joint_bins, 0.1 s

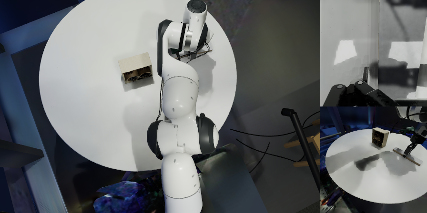R joints -12 59 -23 -60 21 113 67, 699 -332 11, -1 -1 -100, 99 -16 -1, 82. Camera 203 19 1212, 23 -10 -97, -38 -92 0

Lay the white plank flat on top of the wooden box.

128 128 128 128 128 128 128 237
